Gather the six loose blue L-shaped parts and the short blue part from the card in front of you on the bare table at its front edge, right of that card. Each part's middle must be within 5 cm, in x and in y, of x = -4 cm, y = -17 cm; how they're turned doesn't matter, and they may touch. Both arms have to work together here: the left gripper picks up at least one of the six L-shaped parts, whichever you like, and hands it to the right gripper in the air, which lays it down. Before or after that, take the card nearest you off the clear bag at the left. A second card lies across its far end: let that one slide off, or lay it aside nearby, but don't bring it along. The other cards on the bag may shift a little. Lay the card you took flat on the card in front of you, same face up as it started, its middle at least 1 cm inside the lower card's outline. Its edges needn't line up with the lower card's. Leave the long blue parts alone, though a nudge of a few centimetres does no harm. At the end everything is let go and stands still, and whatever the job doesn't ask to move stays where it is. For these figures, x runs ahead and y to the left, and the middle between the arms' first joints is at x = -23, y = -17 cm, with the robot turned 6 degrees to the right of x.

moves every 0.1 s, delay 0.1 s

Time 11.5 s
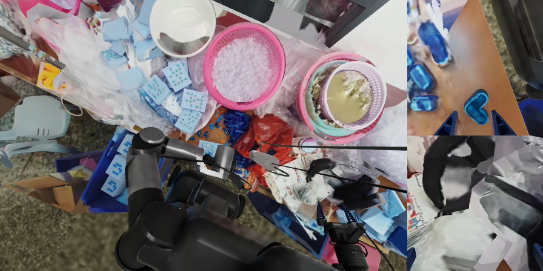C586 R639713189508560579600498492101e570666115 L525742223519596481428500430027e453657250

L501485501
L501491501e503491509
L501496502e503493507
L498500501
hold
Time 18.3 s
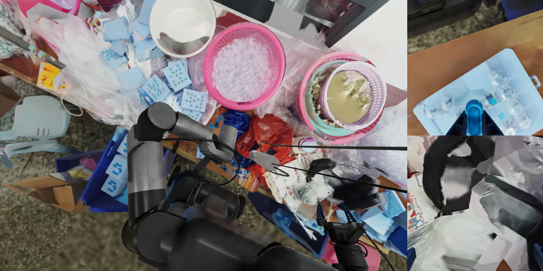C586 R639713189508560579600498492101e570666115 L504737241482596480426500567011e463633267

L510503494501485499490e497510496
L512503492501482499490e496511495
L513503491502479499490e495512494
L514503490501478498490e495513494
L515503489500476498490e493514493
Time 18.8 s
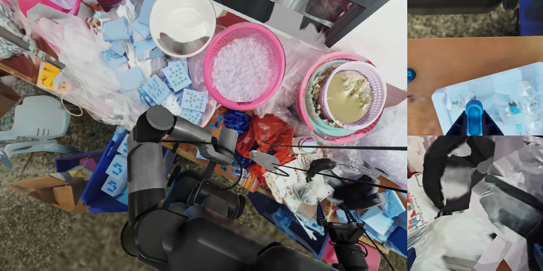C586 R639713189508560579600498492101e570666115 L510738238490597479408499540011e461638265

L515503491500474498490e493515492
L516502491500473499490e494515491
L515501492500473499490e494515491
L515501492499473499490e493514491
L513501493499474499490e493513491
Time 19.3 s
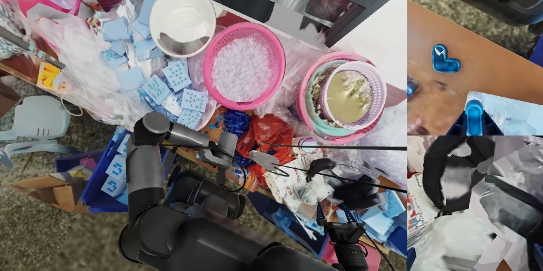C586 R639713189508560579600498492101e570666115 L517739233502597477400500491011e458645261

L513500495498475499491e493512491
L512500496498476499491e493511491
L511500498498478499491e494510492
L509500497498482499491e495509493
L507499499499485499491e496507494
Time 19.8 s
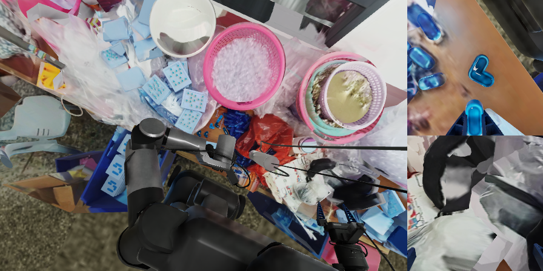C586 R639713189508560579600498492101e570666115 L522740231513597478413500450011e455651257

L506499499499489500491e497505495
L504499500499494500491e499503497
L502500501e499501499
hold
hold
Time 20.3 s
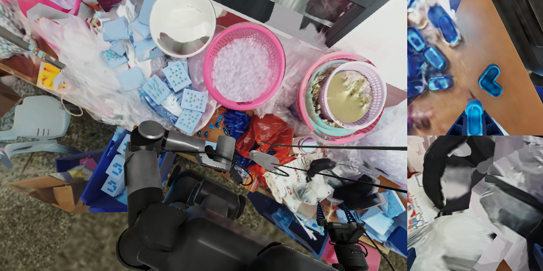C586 R639713189508560579600498492101e570666115 L524739230516596478421499439011e454653255

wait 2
L500506501
L500511501
L500514499
L499514498
L499513498
L499512499
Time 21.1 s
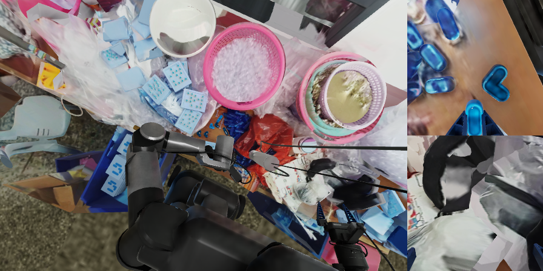C586 R639713189508560579600498492101e570666115 L524745231517596479421500438011e454654253

L500509499
L500507498
L500505498
L499503498
L499502499500500500514
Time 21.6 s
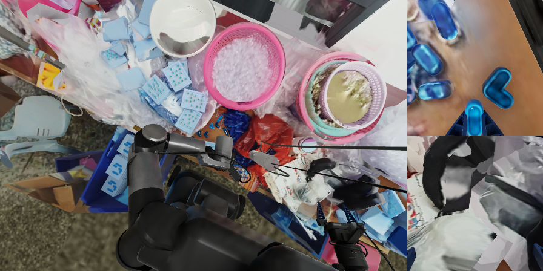C586 R639713189508560579600498492101e570666115 L524748231516596479421500438011e455656252

L500501499500500500511
L500501499500500500508
L500500499
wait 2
L499495498
L499489498
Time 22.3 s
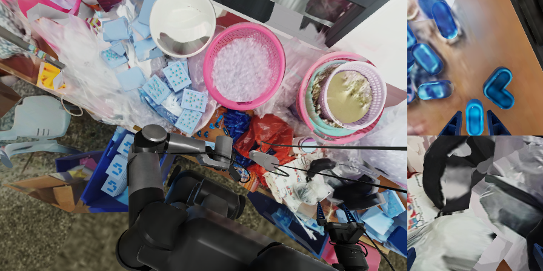C586 R639713189508560579600498492101e570666115 L524748231517596479422500438021e455656252

L500486501
L501485502
L500485501
L500485501
L500485501
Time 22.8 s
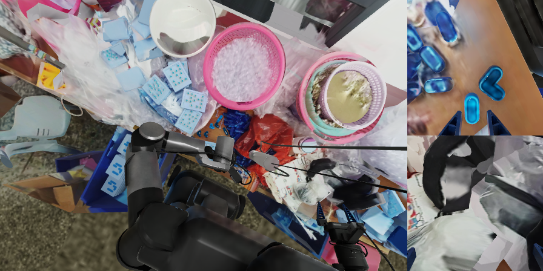C586 R639713189508560579600498492101e570666115 L524742230517596479421500438021e454654254

L500486502
L500491502e501492507
L501497501e502494505
L499500500
hold
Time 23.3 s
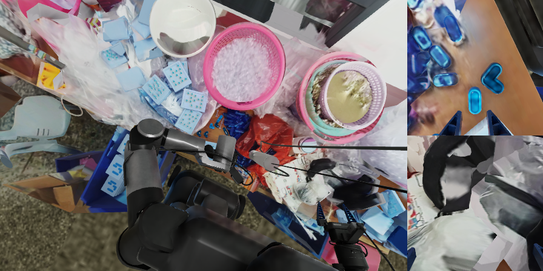C586 R639713189508560579600498492101e570666115 L525737231517596479421500438021e453650256

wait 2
L497502512500498500500e497496502
L492508544500492500500e490489505
L484510586502484499500e482481507
L478504613505478497500e477476508
L474496612508477495500e479477506
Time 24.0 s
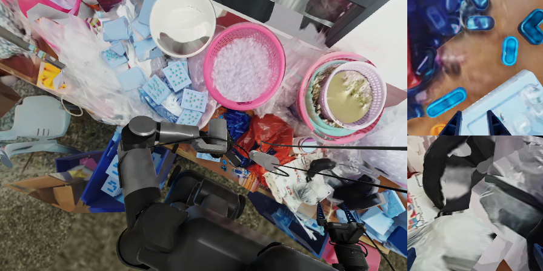C586 R639713189508560579600498492101e570666115 L520740253521596482431502428021e449646258

L479493581507484496500e485483504
L489495535503493498500e494493501
L499498507
hold
hold
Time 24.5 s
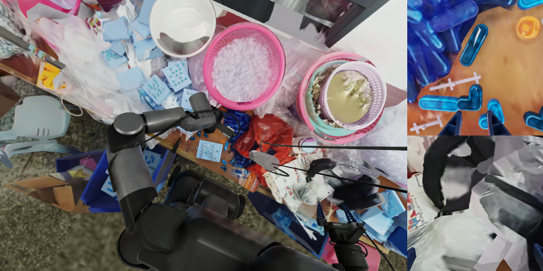C586 R639713189508560579600498492101e570666115 L514739279528596493445510417021e444640259

hold
L503503499
L505507498
L505510497500501500500
L503511497
L502511497
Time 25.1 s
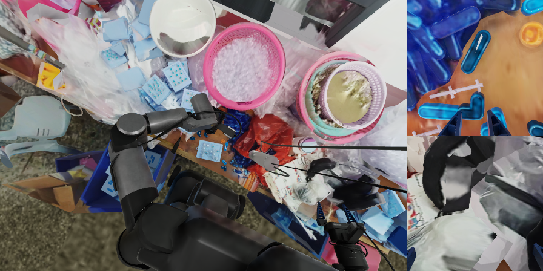C586 R639713189508560579600498492101e570666115 L515741278528596493446510417021e445642259

L501511497
L500512498
L500512499
L500511499
L499510499
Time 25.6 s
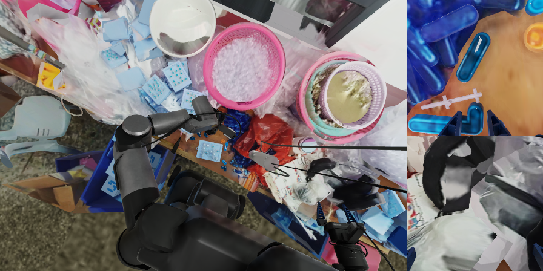C586 R639713189508560579600498492101e570666115 L516746278528596493445510417021e447645258

L499508499
L499505499
L500503499500501500480
L500502499500501501480
L500502498500501501490
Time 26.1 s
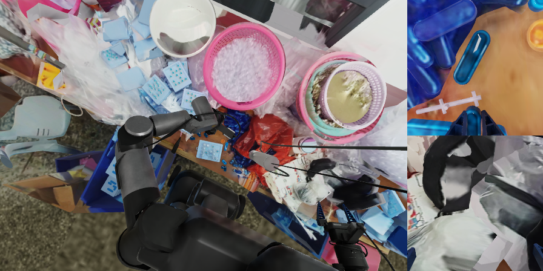C586 R639713189508560579600498492101e570666115 L516748278528596493445510417011e448646258

L499502498500501500490
L499501498500501500490
L498496498
L498490498
L499487500
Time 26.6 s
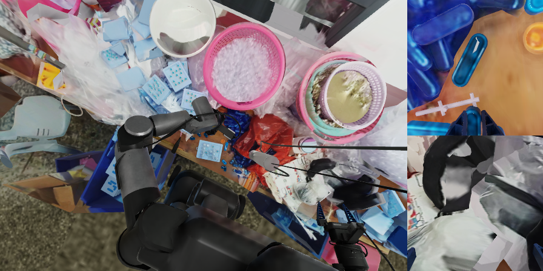C586 R639713189508560579600498492101e570666115 L516747277528596493444510418011e448645258

L501485501
L500485501
L500485502
L500486502
L501485501
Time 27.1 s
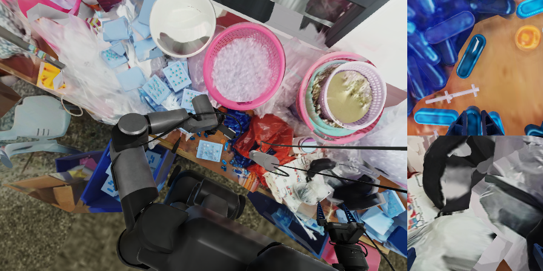C586 R639713189508560579600498492101e570666115 L516740277528596493444510418011e445642259

L500485501
L500485501
L500491501
L501497501
hold
